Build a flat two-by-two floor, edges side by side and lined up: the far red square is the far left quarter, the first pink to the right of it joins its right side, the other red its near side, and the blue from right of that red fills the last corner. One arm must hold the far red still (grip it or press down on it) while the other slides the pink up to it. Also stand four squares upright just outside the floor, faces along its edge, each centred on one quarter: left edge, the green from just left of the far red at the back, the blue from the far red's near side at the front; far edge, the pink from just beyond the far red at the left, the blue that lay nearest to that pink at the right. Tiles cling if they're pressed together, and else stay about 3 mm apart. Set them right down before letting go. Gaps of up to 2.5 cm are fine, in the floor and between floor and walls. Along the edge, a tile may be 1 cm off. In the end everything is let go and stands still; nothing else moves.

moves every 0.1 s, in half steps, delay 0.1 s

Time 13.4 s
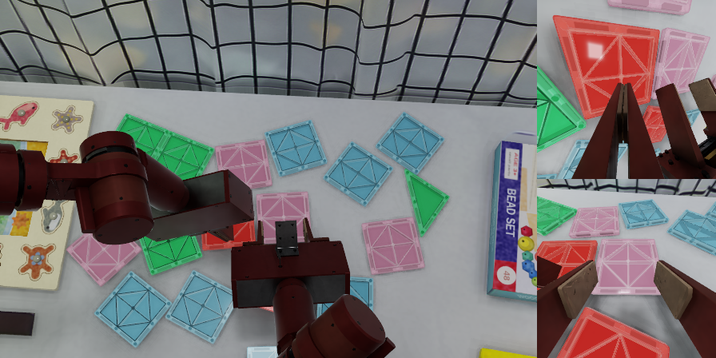C566 R504726334495563577600501506055e567692239 L486728331537593503592462507000e405619305

hold
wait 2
R500502496500498500500
R498502494500496500500
R498502496
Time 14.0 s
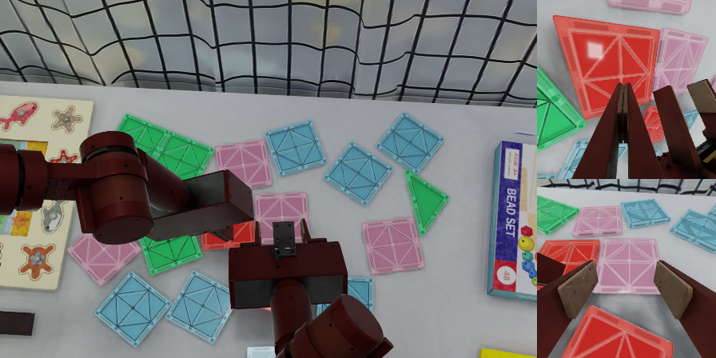C566 R503726333494564577600501507055e567692239 L486728331537593503592462507000e405619305

hold
R500492500
R500484500
R500478500
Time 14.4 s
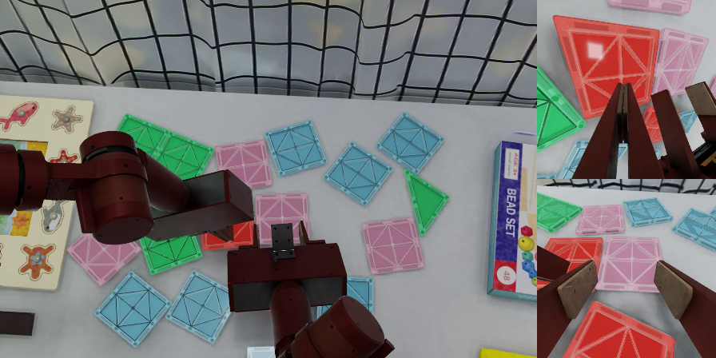C566 R503726332493564576600501508055e567692239 L486728331537593503592462507000e405619305

R500474500
R500482502
R500494502
hold
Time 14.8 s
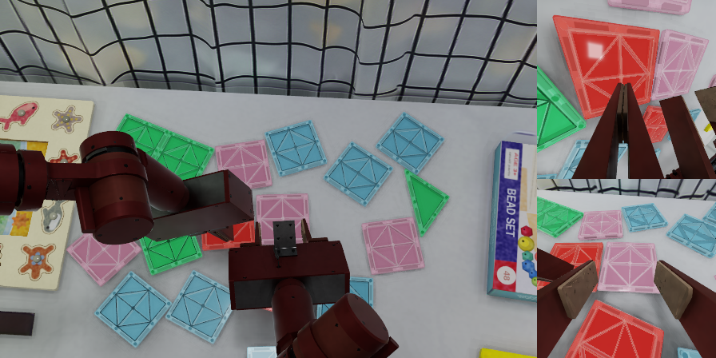C566 R504723332494565576600501507055e567692239 L486728331537593503592462507000e405619305

hold
R497498512500488500500 L500492500
R493496522500478500500 L500484500
R496494528502476500500 L500480500
R494494526502476500500 L500478502
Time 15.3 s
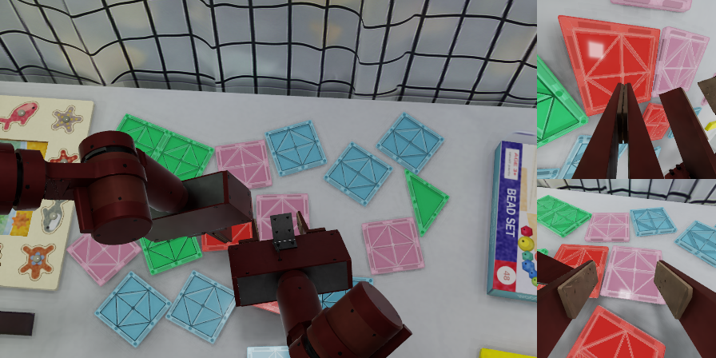C566 R502723335486565575598501518055e571691242 L485727330537593503593463507000e405618305

R494494526500476500500 L496478506506500502500
R494494526500476500500 L491478513512498503500
R496494526500476500500e523494517 L489478517514498503529
R494494526500474500500e517494513 L489476517514498503529
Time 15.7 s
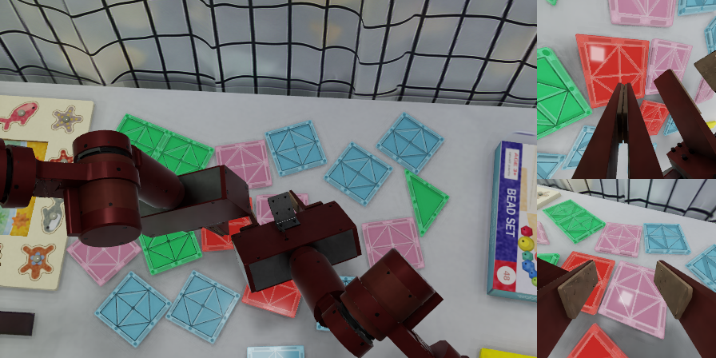C566 R500720340472564571593500537055e578690248 L484723332536593508593464507009e404612306

R494494526500476502500 L487478517514498503512
R494494526500476502500 L489478517514500505500e492480500
R494494526500476500500 L491478519514500505500e490490501
R494494526500476500500e507486522 L491480521514498503500
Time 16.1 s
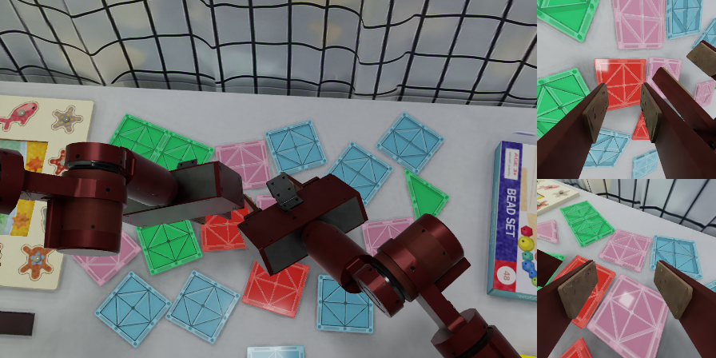C566 R498720345459564565585501553055e582687253 L482719335533593518594466505030e405605305

R494494526500476500500e499490516 L493482520514498503500
R492494527498476502500 L493482522514498503500
R490494527500476502500 L493482522514498505500e492502500
R489494525500476502500e489484523 L495482522514498505500e490506503
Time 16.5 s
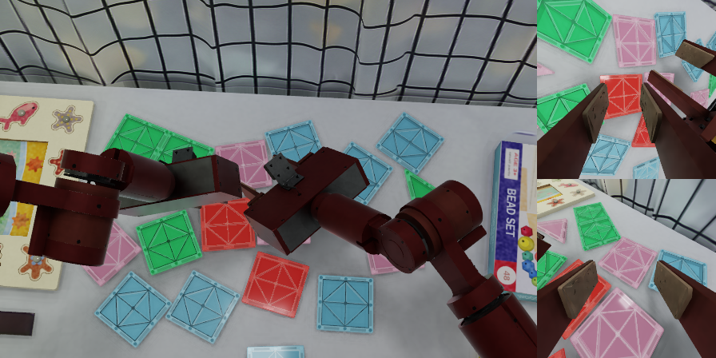C566 R496719351447564556573501569055e583683259 L480715340530591528595468504030e405603305

R487500523500476500500e475486517 L495484524514498503500
R483502519498476502500 L493484524514498503500
R481502519500476502500 L493482522514498503500
R481502519500478500500 L495484520514498505500
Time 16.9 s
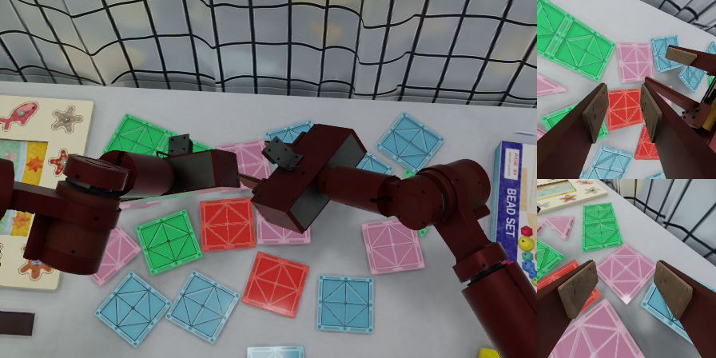C566 R495720356438564545559500581055e581679263 L479712345526589538596471502030e404603305

R489502511500488500500e465486510 L497490514508500504500
R494508504e469502492 L499492512506500502500e490512503
R498520498 L497488514508498502500e490514503
R500520498 L497490514508498502500
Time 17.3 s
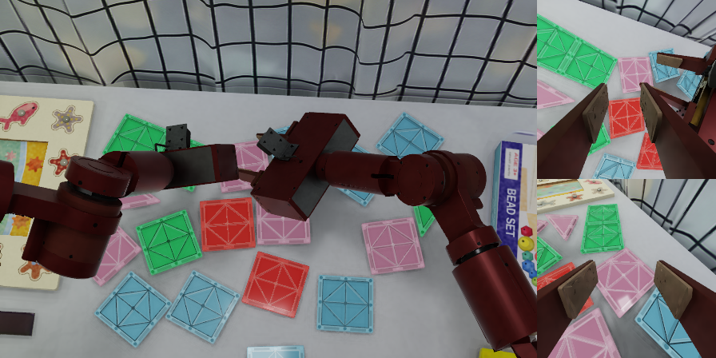C566 R493721358435564541553500585055e576677266 L478709348524586544596473501030e404603305

R500508500 L497490514508500502500
L497490512508498504500
Re482502493 L497492512508498504500
Re477502491 L499492510506500502500
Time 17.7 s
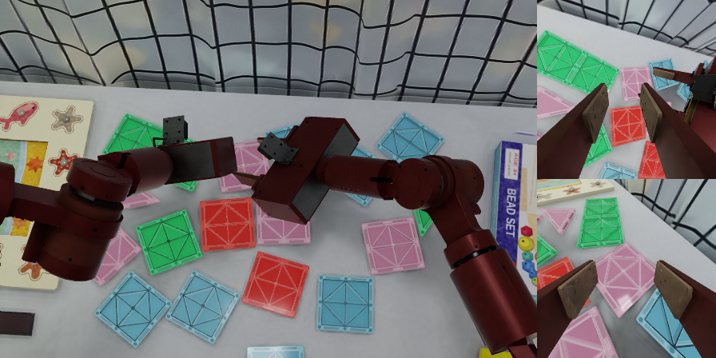C566 R493723358435564541553500585055e575677265 L477707351522584550597474501030e404604305

L498492508506500502500
L496494508
L498494508504498502500e494508502
L498494508506498502500e494510502
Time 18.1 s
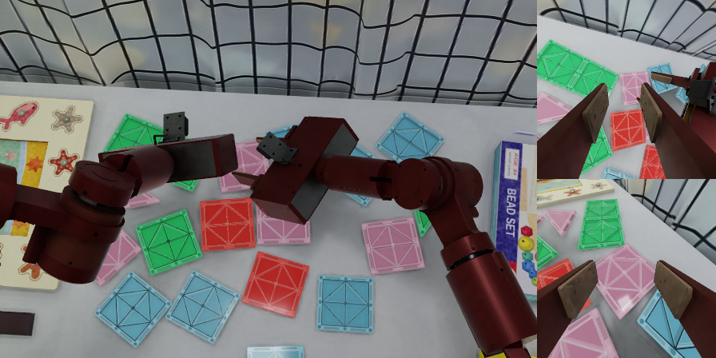C566 R492723358435564541553500585055e573678264 L477706352521582553597476500030e404604305

L498496506
Re482500493 L498496506504500500500
Re480500493 L498496504
L500496504
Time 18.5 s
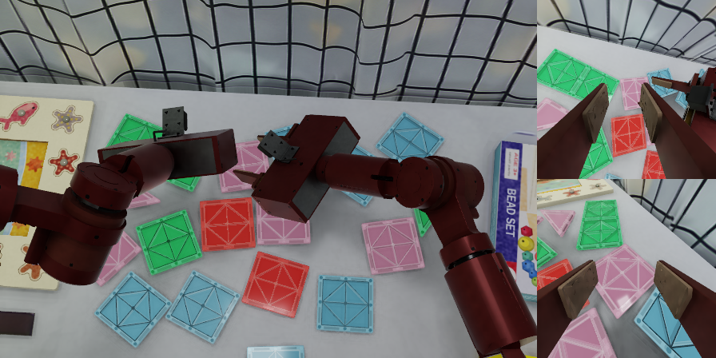C566 R493722358435564541553499585055e572678263 L477704354520581556597476500030e404605305

L500496506502500502500
L498496504
L498496504502500500500
L498498504504498500500
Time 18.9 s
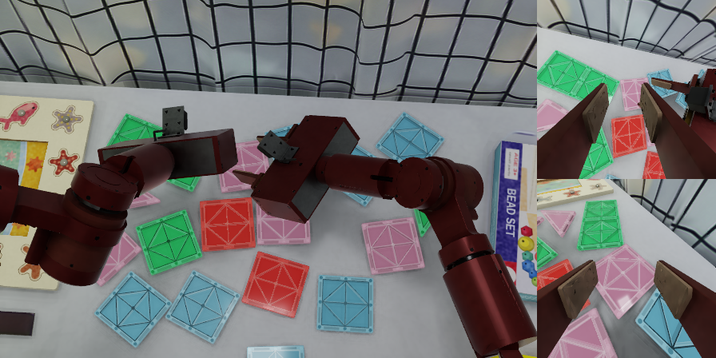C566 R493722358435564541553500585055e571678263 L477704354520580556597476499030e404605305

Re484498495 L500498504
Re484498495 L500496504
L498496504502500502500
L498496504
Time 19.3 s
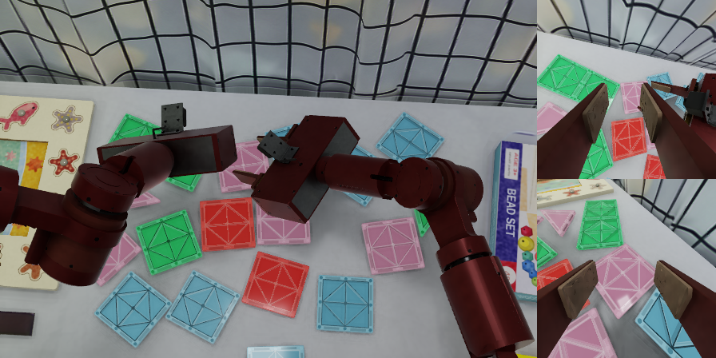C566 R493722358435564541553499585055e569678262 L476703355519579558597477500030e404605305

L500496504504500500500
L500496504
L498498504
hold
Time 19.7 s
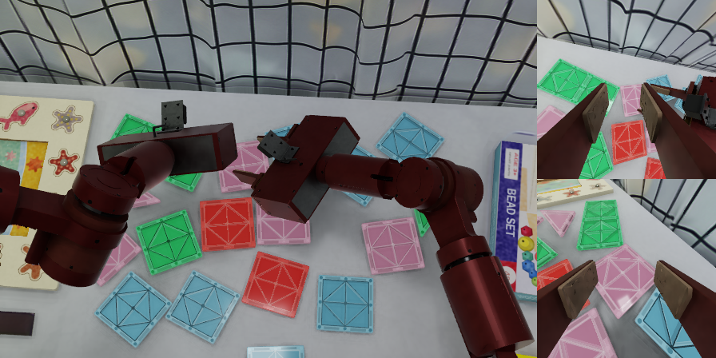C566 R493722358435564541553500585055e569678262 L476702356519578560597477499030e404605305

Re490498499
Re490498499
hold
hold
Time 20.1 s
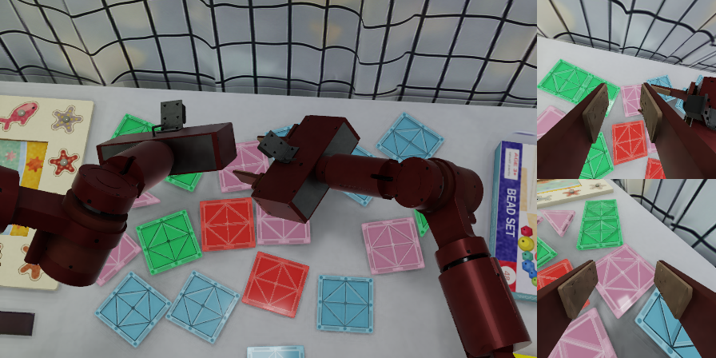C566 R493722358435564541553500585055e568678261 L476702356519578560597477499030e404605305

hold
R500508496
R500514492
R500514494
R500512498
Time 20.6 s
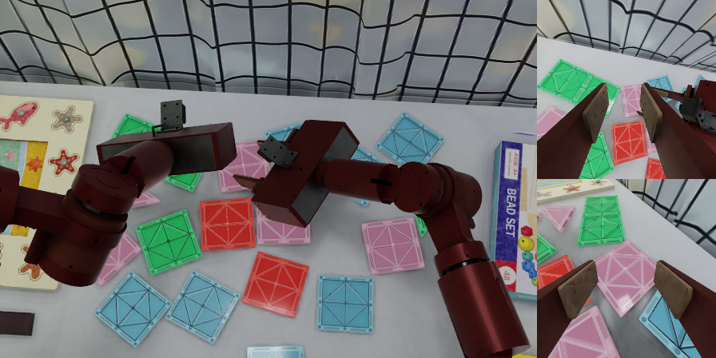C566 R493724357435564541553500585055e568679261 L476702356519578560597477499030e404605305

R500510500
R498508500
R500508500
R500508500
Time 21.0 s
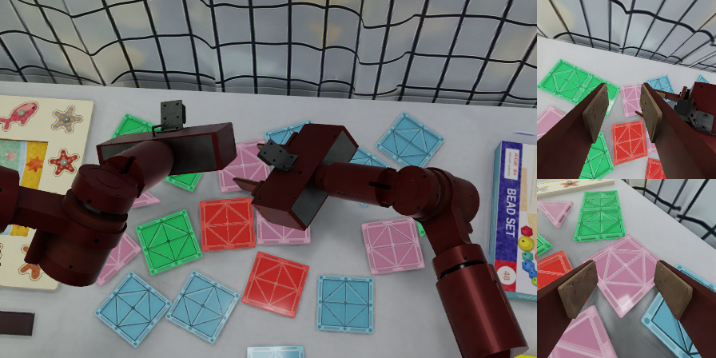C566 R493726357435564541553500585055e567679260 L476702356519578560597477499030e404605305

R500506502498506500500
R502502504498512500500
R500502504498520500500
R498502506500526500500e476516467
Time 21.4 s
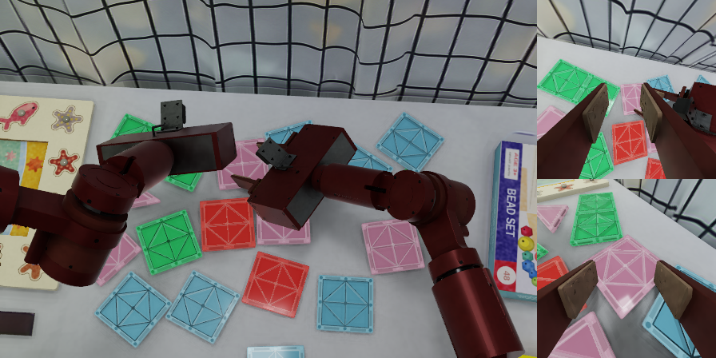C566 R492726358437564545559501581055e566680259 L476702356519578560597477499030e404605305

R496502502500526500500e472514466
R494504498500524500500
R490502497500512500500
R490502497
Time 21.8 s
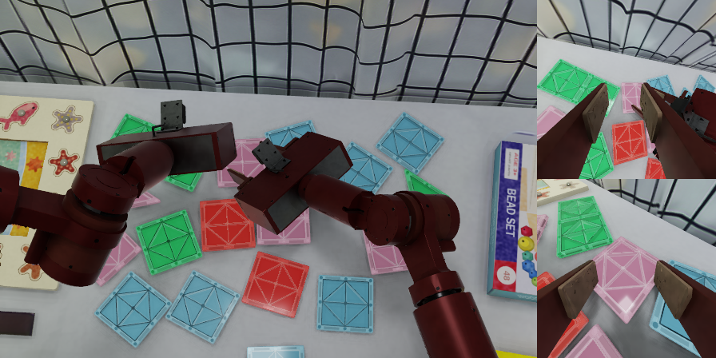C566 R491726359445563555572501570055e562682253 L476702356519578560597477499030e404605305

R494502498
R498496498
R500488498
R502480500
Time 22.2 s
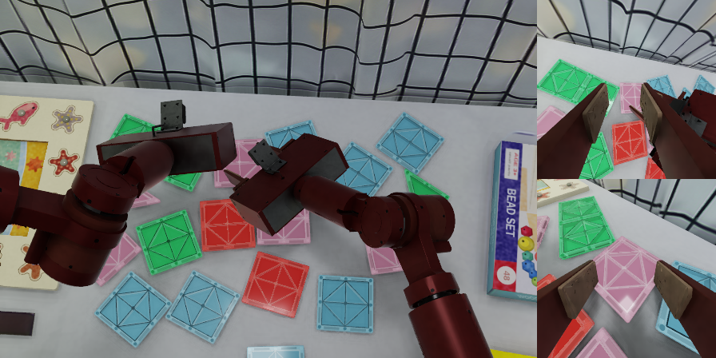C566 R491726358446564555572502569055e561682253 L476702356519578560597477499030e404605305

R502476500
R500486500
hold
hold
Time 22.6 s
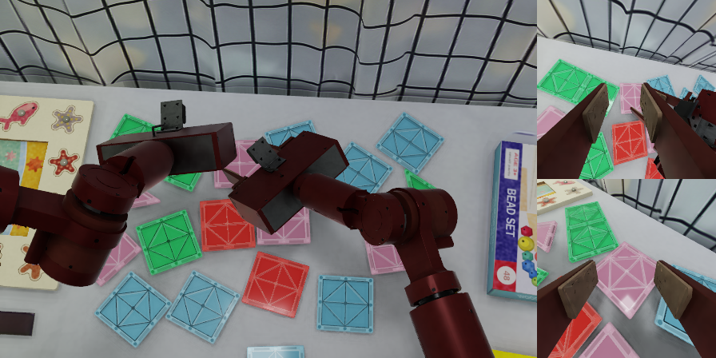C566 R490723357446564554572502569055e561683253 L476702356519578560597477499030e404605305

hold
R508492498506506504500 L506510498
R512484491513512509500 L508522498500498502500
R517486489515512511460 L510526495
R519488489515512511460 L510526495500496500500
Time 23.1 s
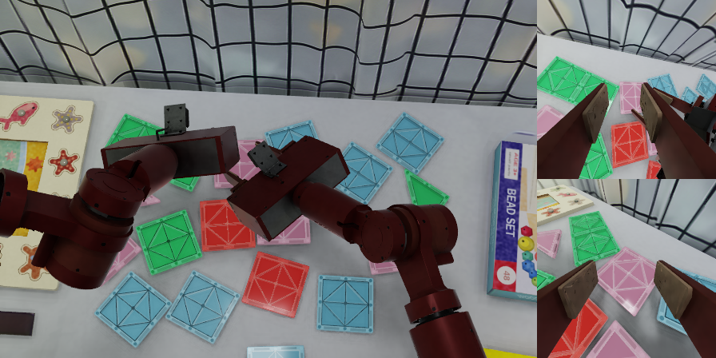C566 R491721356446558561575501566043e561686247 L477705356518578560597478500030e406607305

R524496493515514511469 L510526495
R526504494515514511481 L510526495e504538500
R526506498515512509500e530522468 L510524495500498500500e502540500
R526506498515512509500e535518476 L510524495
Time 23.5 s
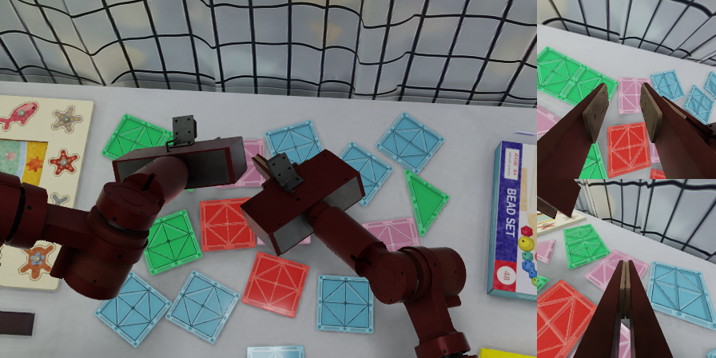C566 R496720355448546572581501558000e564691238 L479710356516578560598478502030e408613305

R518504499508508506500 L506516496
R506514498 L504514498
R500518500 L506516498500498500500
R500518502 L508516498
